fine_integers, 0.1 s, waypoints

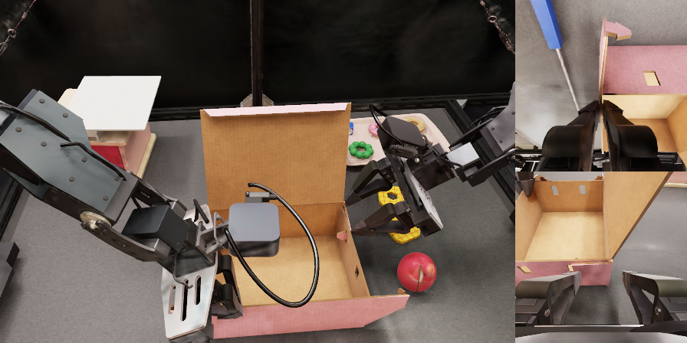R 79 -117 59, 2 79 -62, 100 -2 0, 49. L -62 61 72, -2 -50 -86, 100 -1 -1, 2. Camera -314 55 530, 73 -6 -69, -8 -100 0
7881,-11688,5894,-17015,-16618,-8287,4919,-6156,6102,7163,19392,19186,-5365,249

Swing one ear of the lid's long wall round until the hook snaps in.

5230,-13483,8394,-16695,-16011,-6839,2572,-6206,6104,7164,19455,19079,-5383,0
